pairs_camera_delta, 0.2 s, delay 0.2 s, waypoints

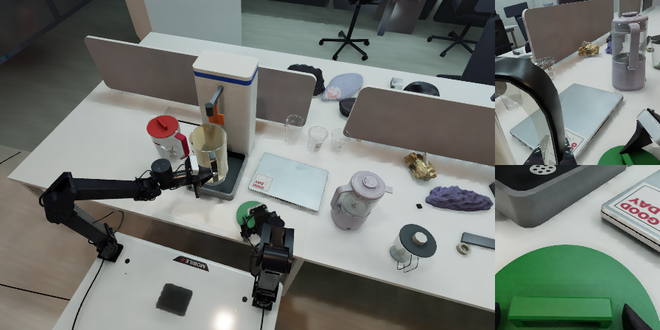R 25 211 1126, -38 -41 83, 91 -32 26, 87. L -120 26 986, 96 -19 21, 27 84 -47, 11. Camera 1056, 1 -60 -80

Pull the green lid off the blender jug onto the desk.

R: position x=-1 y=+0 z=-1 rotation rx=+0.0 ry=-0.2 rz=-0.4 grip=+1 | L: position x=+10 y=-27 z=+8 rotation rx=+1.0 ry=-2.3 rz=-5.6 grip=-11
